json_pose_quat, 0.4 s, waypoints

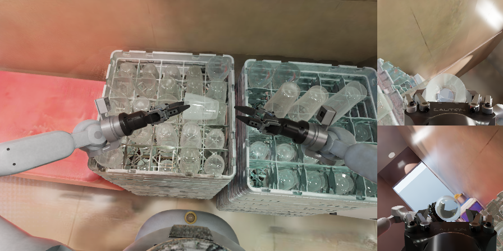R 415 -107 974, 19 97 14, 72 -4 -70, 74. L 428 35 972, 34 -93 16, -57 -7 82, 75. Camera 124 6 1590, 36 3 -93, 8 -100 0
{"right": {"position": [0.415, -0.107, 0.974], "rotation": [0.664, -0.627, -0.192, -0.359], "gripper": 0.074}, "left": {"position": [0.428, 0.035, 0.972], "rotation": [0.678, 0.644, -0.079, 0.346], "gripper": 0.075}}

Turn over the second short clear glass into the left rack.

{"right": {"position": [0.411, -0.095, 0.966], "rotation": [0.698, -0.602, -0.156, -0.354], "gripper": 0.075}, "left": {"position": [0.417, 0.038, 0.972], "rotation": [0.701, 0.623, -0.037, 0.344], "gripper": 0.034}}
